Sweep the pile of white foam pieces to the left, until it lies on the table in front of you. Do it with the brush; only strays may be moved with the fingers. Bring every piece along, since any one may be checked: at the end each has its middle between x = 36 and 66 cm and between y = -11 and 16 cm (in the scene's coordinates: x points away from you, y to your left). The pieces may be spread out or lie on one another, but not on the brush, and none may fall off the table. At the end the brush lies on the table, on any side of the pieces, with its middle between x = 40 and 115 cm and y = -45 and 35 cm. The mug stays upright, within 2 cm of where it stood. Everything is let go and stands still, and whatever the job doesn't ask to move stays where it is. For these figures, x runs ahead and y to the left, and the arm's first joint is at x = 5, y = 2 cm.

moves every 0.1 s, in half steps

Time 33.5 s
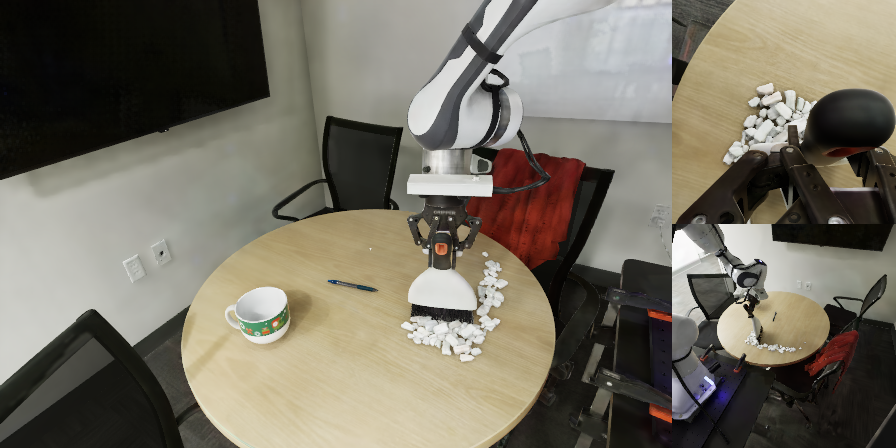C529 R540613395493595471404502529039e601469348

R467502409
R476484443500502504490
R488466473501504506490
R500432509501506506490
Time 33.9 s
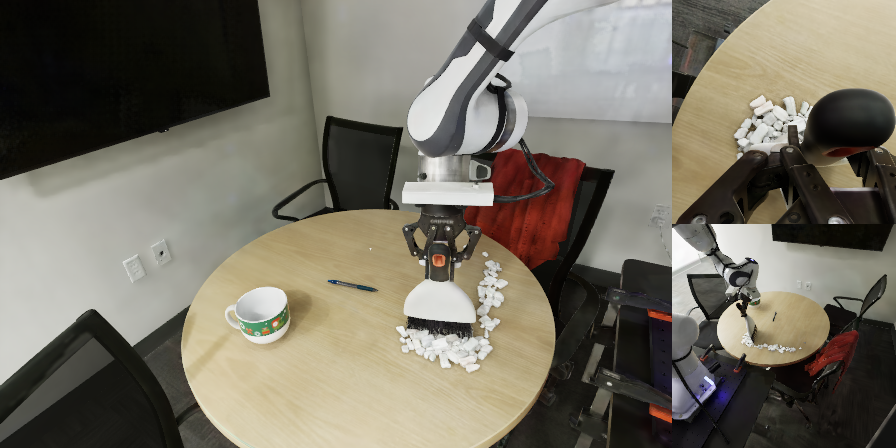C529 R536610387492595471404501528039e603467345

R510404531500504504490
R520386548
R523378555
R515410543
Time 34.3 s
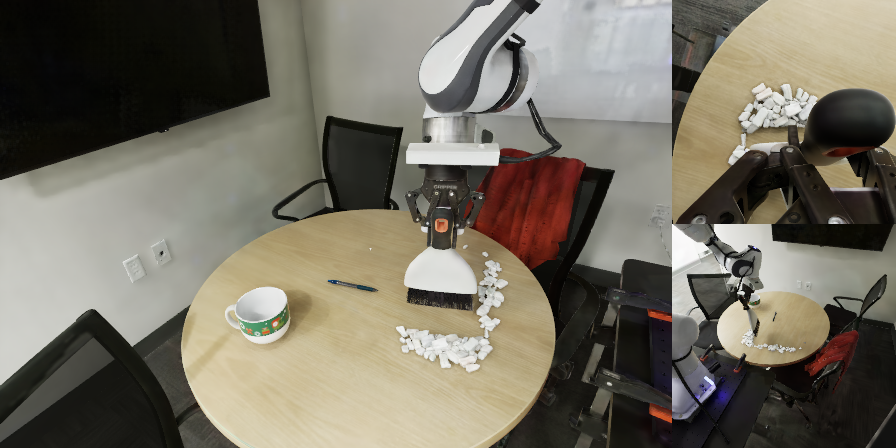C529 R539595394491595471404499529039e612462344

R508448527
R502484508
R498504501
R496508500
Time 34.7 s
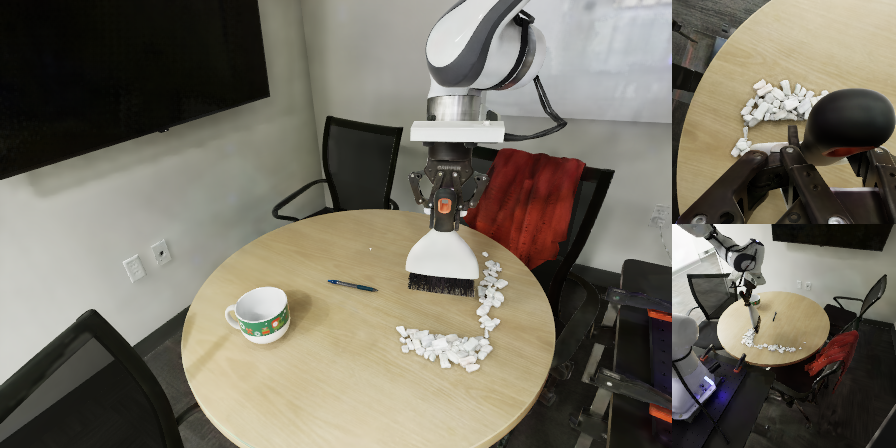C529 R540590396489595471405498530039e616461343

R495508502
R493508503
R494506505
R494502507
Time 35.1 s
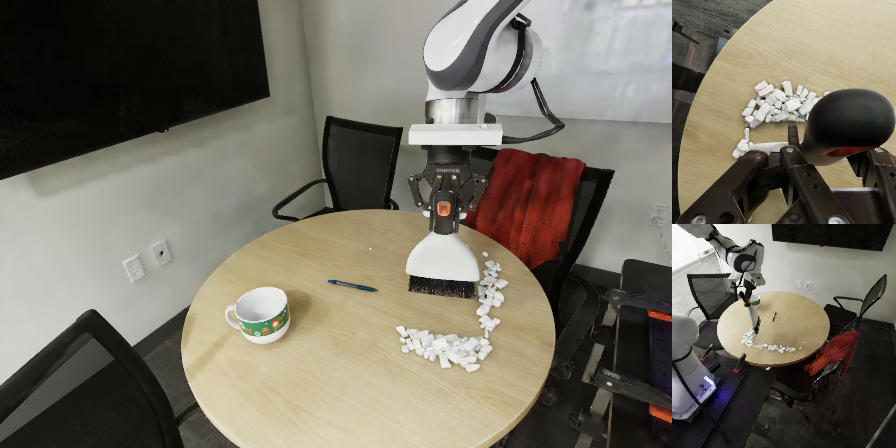C529 R539591395491595471404500529039e615461344

R496500506
R500498504
hold
hold
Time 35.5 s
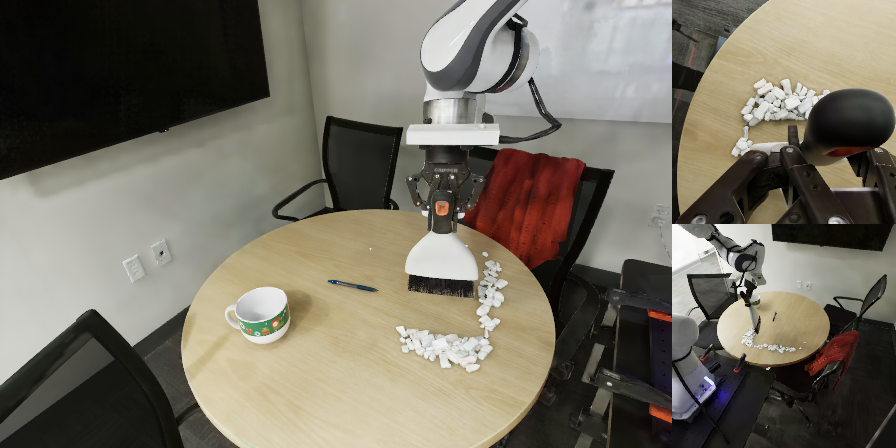C529 R539591396491595471405500530039e614462344

hold
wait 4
R515502524
R530506550
R544508572501502502490
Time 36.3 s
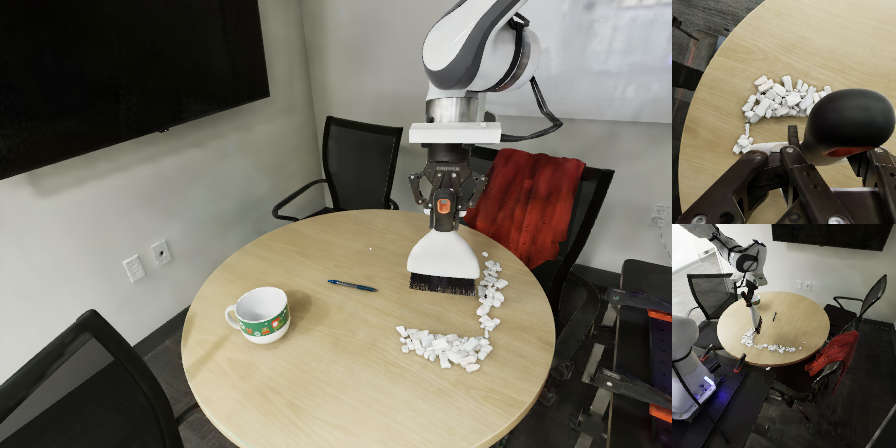C529 R541591399490595471405500531039e614462345

R535508563
R537512567
R536514569
R539516581
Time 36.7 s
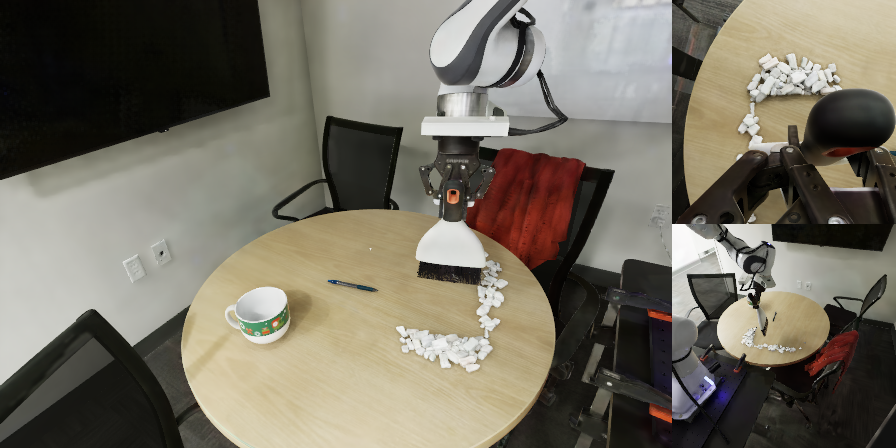C529 R547592407489595471405499532039e615462347

R530514565
R532516569
R532516571
R537518582500498500490
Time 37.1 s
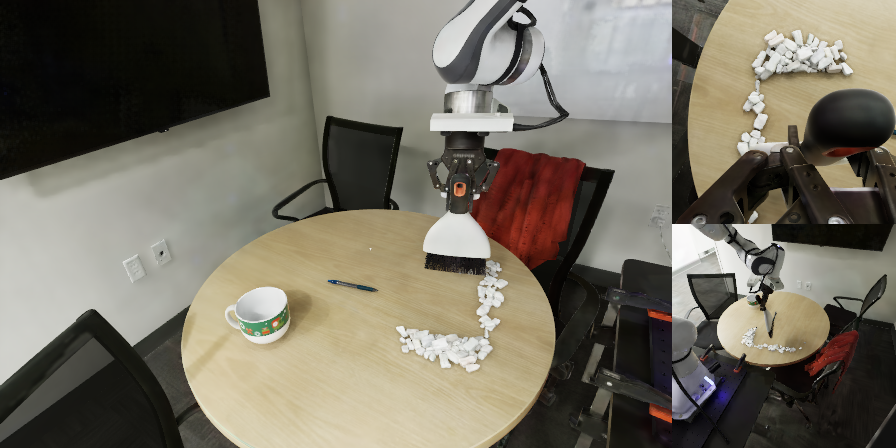C529 R554593418490595471405500532039e613464351

R528514566
R530514570
R529516573
R534516584
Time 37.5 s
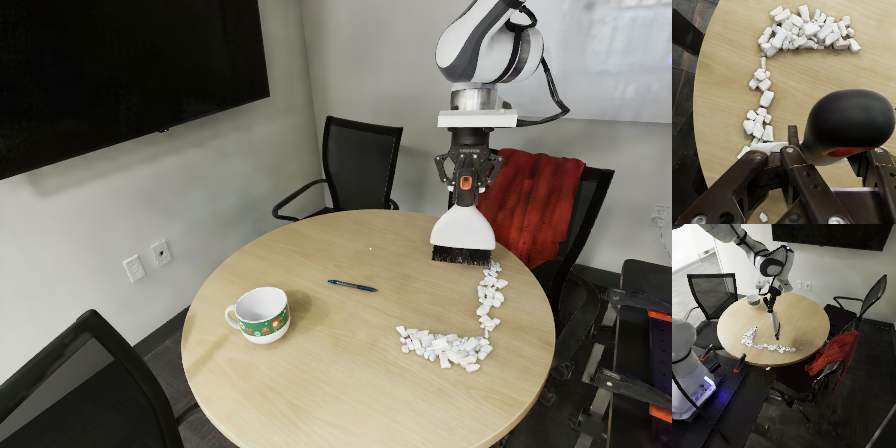C529 R560594428490595471405500532039e611467356

R525514565
R528516571
R527516573499500503490
R532516584
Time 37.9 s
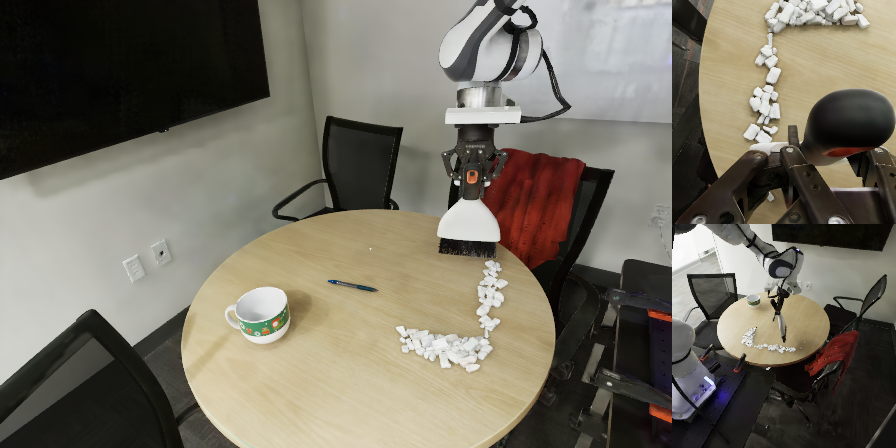C529 R566596438491595471405501533039e609470361

R520514568
R522514571
R523516575
R528516586
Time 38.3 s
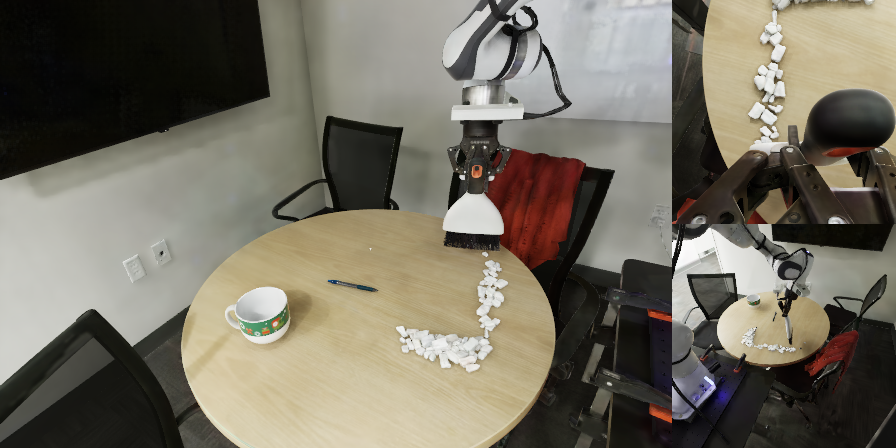C529 R572597447491595471406501533039e608474366

R521514570
R523516575500500504490
R525516579
R529516588
